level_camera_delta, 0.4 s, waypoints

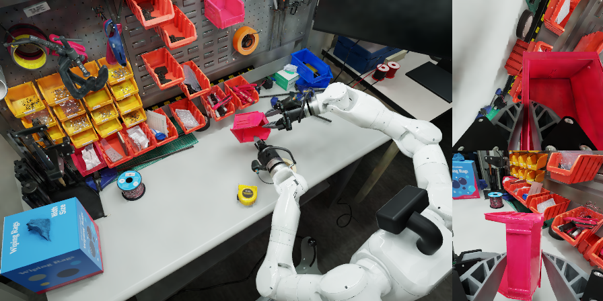R 172 924 865, -90 44 0, -3 -6 100, 43. L 138 989 836, -38 11 92, -44 -90 -8, 2. Camera 1125, 1 79 61, 100 -1 0

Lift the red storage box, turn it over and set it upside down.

R497498496500499500457 L501504500499500499530
